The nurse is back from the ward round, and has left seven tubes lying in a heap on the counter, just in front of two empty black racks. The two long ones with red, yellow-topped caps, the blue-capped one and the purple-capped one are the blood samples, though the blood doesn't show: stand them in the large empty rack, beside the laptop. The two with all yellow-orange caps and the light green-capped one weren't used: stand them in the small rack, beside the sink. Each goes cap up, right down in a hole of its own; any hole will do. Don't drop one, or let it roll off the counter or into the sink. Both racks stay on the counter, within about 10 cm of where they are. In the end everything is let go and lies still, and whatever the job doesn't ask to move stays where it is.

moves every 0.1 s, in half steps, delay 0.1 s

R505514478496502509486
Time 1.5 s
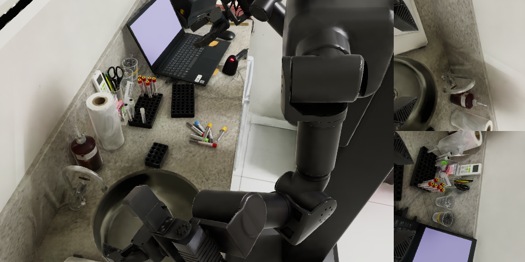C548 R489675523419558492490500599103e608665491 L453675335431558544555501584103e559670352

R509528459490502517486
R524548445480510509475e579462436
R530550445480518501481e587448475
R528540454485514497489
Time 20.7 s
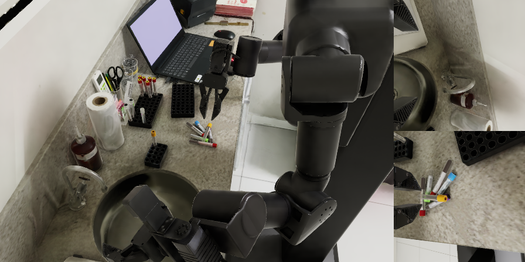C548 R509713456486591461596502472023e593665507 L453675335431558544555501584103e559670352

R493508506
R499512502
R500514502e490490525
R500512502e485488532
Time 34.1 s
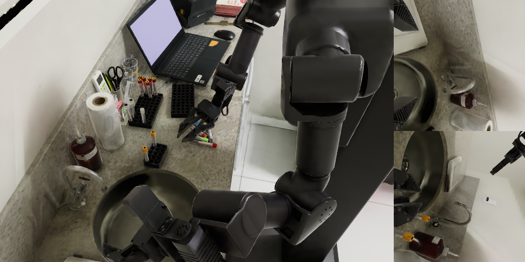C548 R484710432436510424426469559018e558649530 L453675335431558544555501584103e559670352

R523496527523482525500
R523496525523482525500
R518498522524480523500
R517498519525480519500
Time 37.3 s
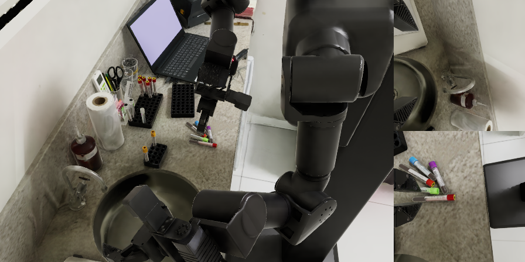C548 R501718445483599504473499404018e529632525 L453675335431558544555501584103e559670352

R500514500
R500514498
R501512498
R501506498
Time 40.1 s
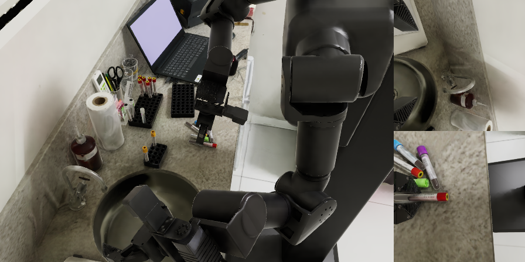C548 R500732444484599504476500403011e529638520 L453675335431558544555501584103e559670352

R498448499
R495440497
R494440499
R494462499e504494509
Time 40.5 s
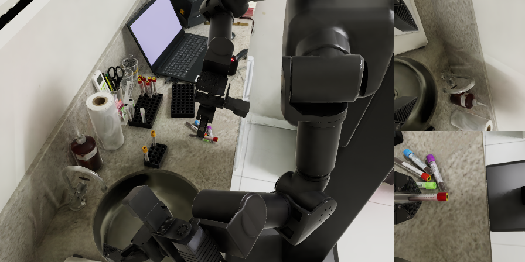C548 R501722444484599504476500403011e528635522 L453675335431558544555501584103e559670352

R496484499e507502504
hold
hold
hold
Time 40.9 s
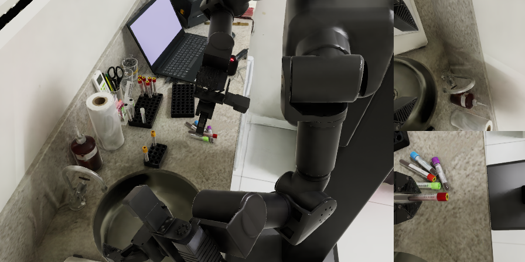C548 R500719444484599504476500403011e529634524 L453675335431558544555501584103e559670352

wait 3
R496500501489508496490
R494498499480518494490
R489496505478524493490
R492496500473524490490
R489496505471526490490
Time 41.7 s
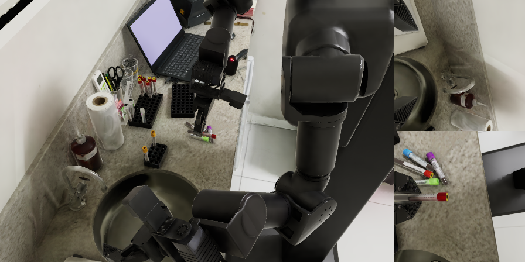C548 R499718443488599492465488407011e533634528 L453675335431558544555501584103e559670352

R487496507473526492490
R487496507473526492490
R487496507473526492490
R488498511473526492490
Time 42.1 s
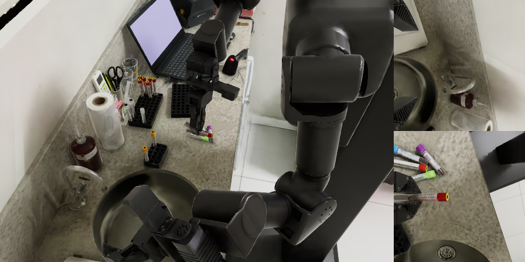C548 R497717443491596473448472419011e541633535 L453675335431558544555501584103e559670352

R488498511471526492490
R487498513473526492490
R487500515473526492490
R487498513472526494490
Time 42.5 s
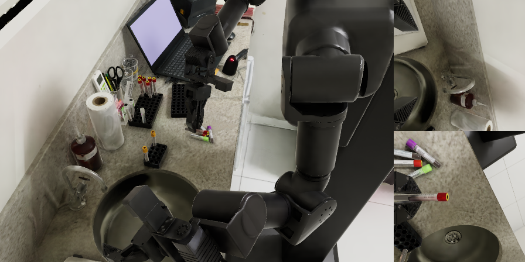C548 R495716445490589455433461437011e549632540 L453675335431558544555501584103e559670352

R488500517474528494490
R488500517473526492490
R488498517473526492490
R487500522474528494490e540504511
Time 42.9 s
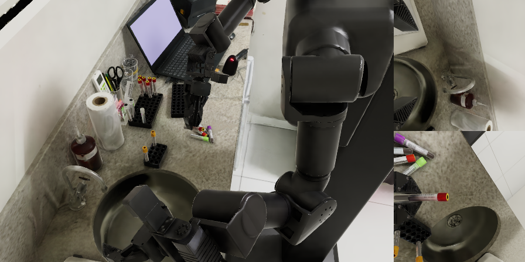C548 R492714446484579440421454460011e556631544 L453675335431558544555501584103e559670352

R489500521474526494490e539506509
R491502523474526494490
R487500524474528496490
R488500526474528494490
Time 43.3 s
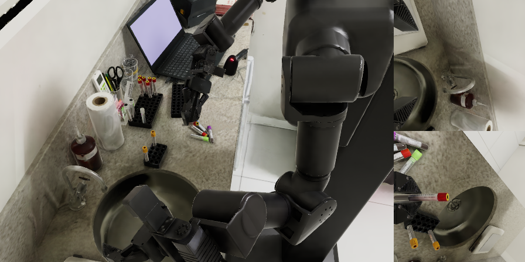C548 R489713450474566429414451485011e563631546 L453675335431558544555501584103e559670352

R488500526474528494490
R488502528474528496490
R490502527474528494490
R489504529476528493490
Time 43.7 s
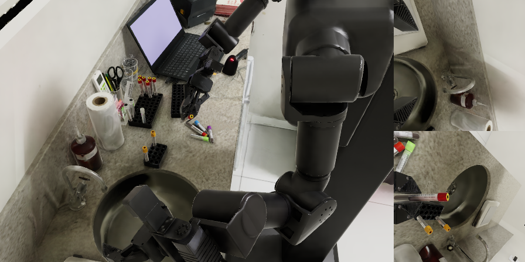C548 R487711454462552424412453512011e568632546 L453675335431558544555501584103e559670352

R487502532476528495490
R488502534476530495490
R488504536476530493490
R488504536478528493490
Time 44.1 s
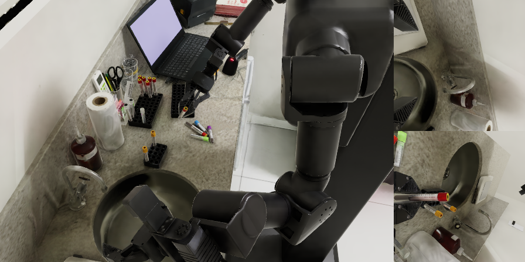C548 R484710460447539425416461538011e571634546 L453675335431558544555501584103e559670352

R486504536478530493490
R486502536476530493490
R488506536478530493490
R485508539480530493490
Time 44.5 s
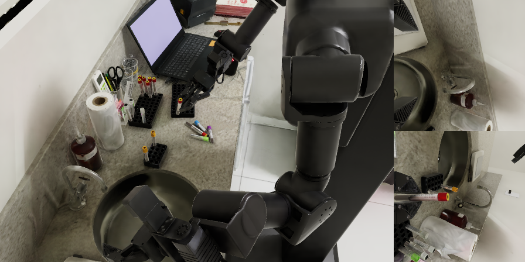C548 R480710467434529431425473561011e575636545 L453675335431558544555501584103e559670352

R485506539477530491490e523520486
R491506525486518495490e518516490
R494508520490514494490
R488508526488518493490
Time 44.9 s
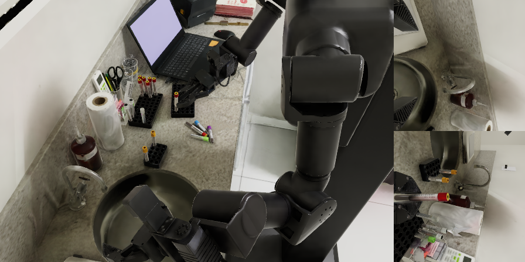C548 R478710473424525440436485575011e578639543 L453675335431558544555501584103e559670352

R487506524488518495490
R493506514491512496490
R495506512493510496490
R493508512493508496490
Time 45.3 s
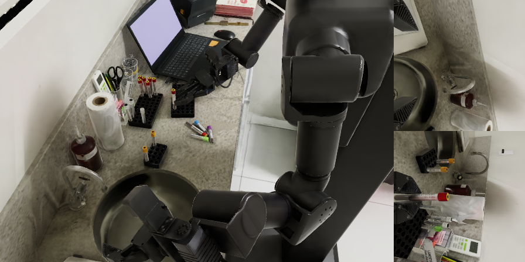C548 R476711477420523445442492581011e579640542 L453675335431558544555501584103e559670352

R492508510493508498490
R494508510495508497490
R494508510495508495490
R492508510495508495490
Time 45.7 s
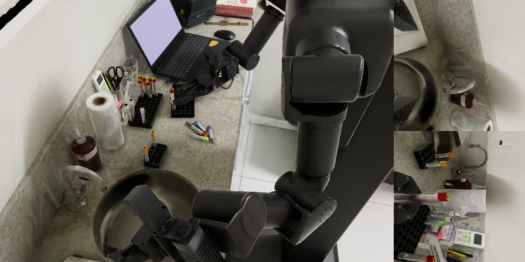C548 R475712479417523449447498585011e579642541 L453675335431558544555501584103e559670352

R495504505496504499490
R499504502
R500504502
hold
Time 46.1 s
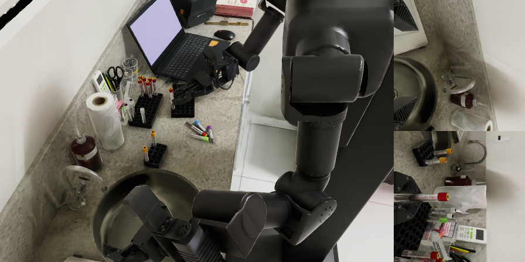C548 R474713480416523451449500586011e579643540 L453675335431558544555501584103e559670352

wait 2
R498506500
R498510500
R498512500
R498512500
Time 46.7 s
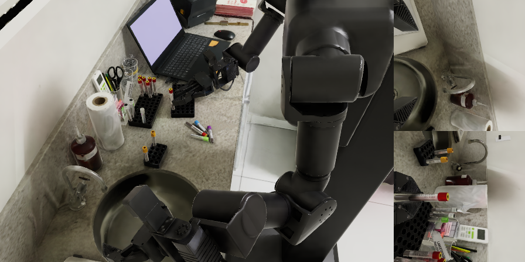C548 R474714480416523451450500586011e579643540 L453675335431558544555501584103e559670352

R498512500
R498512500501500498490
R500510500
R500510500
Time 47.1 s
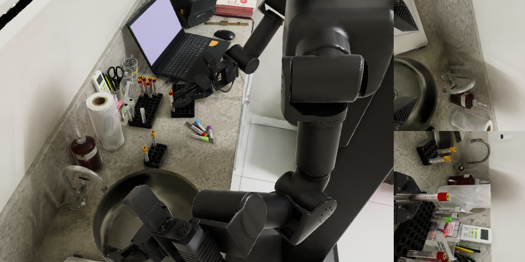C548 R474717480416524451450500586011e579645538 L453675335431558544555501584103e559670352

R500512500
R500514498
R500514498
R500512498
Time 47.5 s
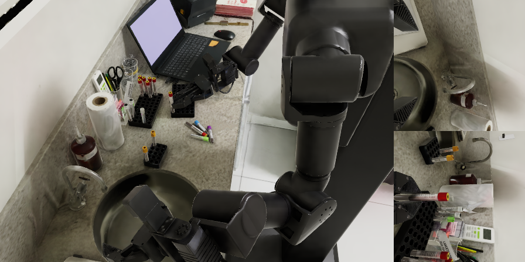C548 R473719481416524451450500587011e578646537 L453675335431558544555501584103e559670352

R500512500
R501514498
R501514498
R501514498
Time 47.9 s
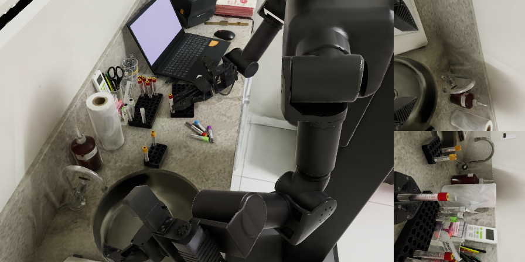C548 R473721480416524451450500587011e578648536 L453675335431558544555501584103e559670352

R502514500
R501510498
R501504498
hold
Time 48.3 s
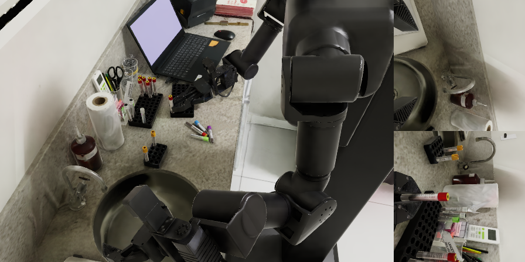C548 R473723480416523451450500586011e577649534 L453675335431558544555501584103e559670352

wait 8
R502502501500500500514
R502502501500500500513
R502502501500500500511
hold
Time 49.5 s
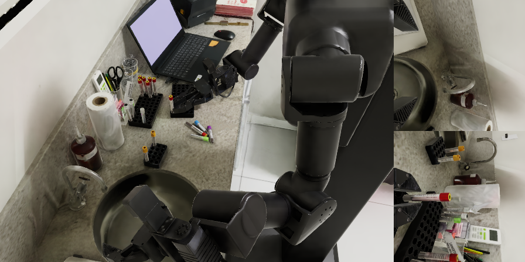C548 R474723480416524451450500586019e577649534 L453675335431558544555501584103e559670352

R510494508
R519494512
R531490519
R538482522
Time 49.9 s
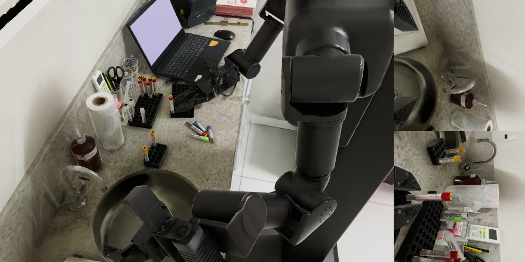C548 R475723482416524451450500586023e579649535 L453675335431558544555501584103e559670352

R535484518496508491500
R527488510493516479500
R528486495492520473500
R530482489490522474500
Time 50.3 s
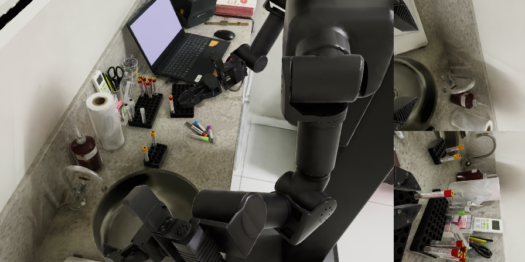C548 R482721486415531458457507590023e583641541 L453675335431558544555501584103e559670352

R532480478490522474500
R528482473489522472500
R525482467489522472500
R523482466490524474500
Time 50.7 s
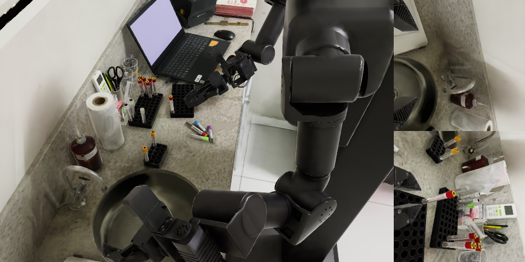C548 R488719483417546470477520595023e586633546 L453675335431558544555501584103e559670352

R520484464490524474500
R518486463489522472500
R511484467491522471495
R505480468492522473495
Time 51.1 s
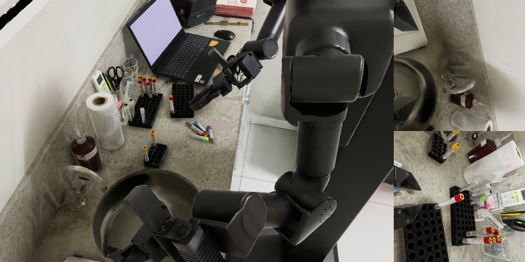C548 R493718477424563481499528596023e586632547 L453675335431558544555501584103e559670352

R503482468492520473495e495520489
R502486473492520473500e492526485
R501488477492522473500
R503490479491520471500
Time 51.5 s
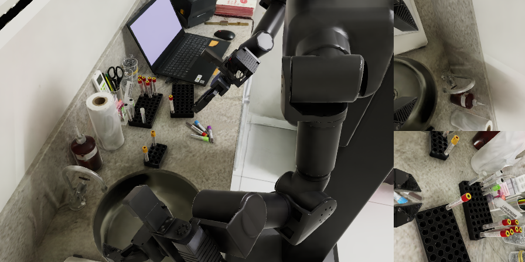C548 R496717472438578489521531593018e584636545 L453675335431558544555501584103e559670352

R497486480490520474500
R496488484492520473500
R496490484491518471500
R495490487491518471500
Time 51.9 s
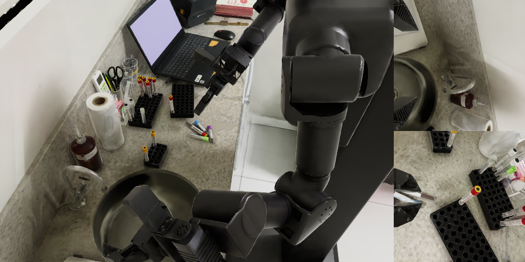C548 R499717469456589491541529586018e579641541 L453675335431558544555501584103e559670352

R492494494492520473500
R494496493491520471500
R495496497491520471500
R493496498491520471500
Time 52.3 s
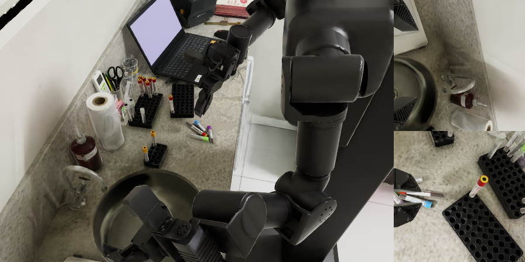C548 R501717466477597490558522578018e573645538 L453675335431558544555501584103e559670352

R494498499491520471500
R494498499491520471500
R494498501491522469500
R494500501491522469500e454492497
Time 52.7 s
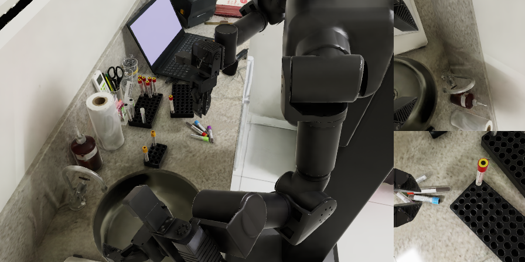C548 R502717466498599485572512568018e567648534 L453675335431558544555501584103e559670352

R494500501492518473500e454484505
R494500508494514477500
R496504507497510486500
R493508504499504496500
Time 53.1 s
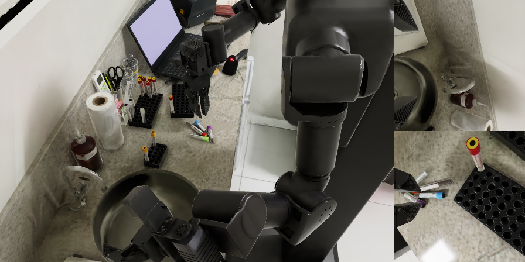C548 R502718466514597478581501559018e560647534 L453675335431558544555501584103e559670352

R496510501e479478513
R498510499e475472516
R496508507
R497504503
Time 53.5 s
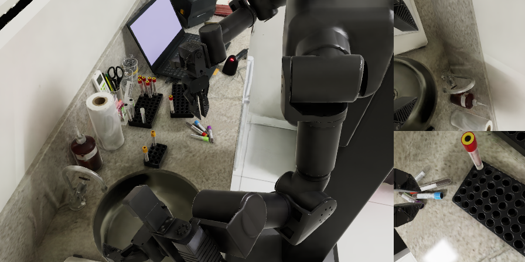C548 R502720465515596477581501558018e558644535 L453675335431558544555501584103e559670352

hold
hold
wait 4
R498510500
R496522499
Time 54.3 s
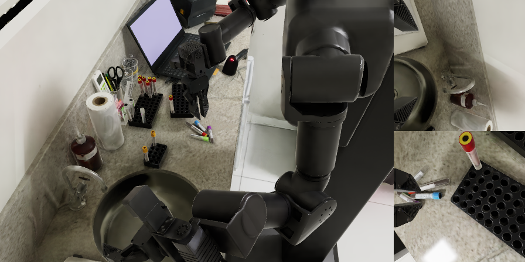C548 R502720466515596478582501558018e557644535 L453675335431558544555501584103e559670352

R498532499
R500536498501500498500e483494498
R505536497e481492498
R503530497
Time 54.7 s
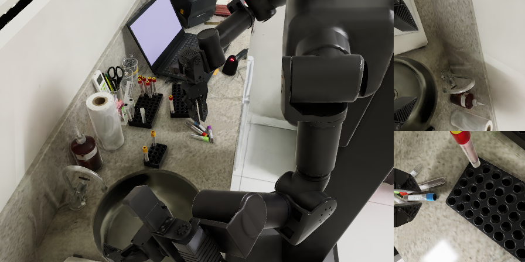C548 R501727465516596478582500557018e556645534 L453675335431558544555501584103e559670352

R505524497
R505520495
R505514497
R505510497e490492502
